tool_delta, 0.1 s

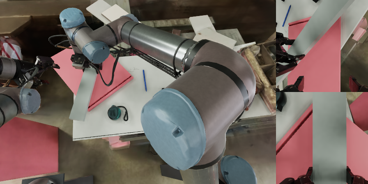R -189 676 435, 0 100 0, -99 0 12, 63. L -338 628 374, 43 82 39, -60 58 -55, 87. Camera 772, 6 90 43, 100 -7 0

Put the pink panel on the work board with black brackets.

R500501511500500500460 L500500500
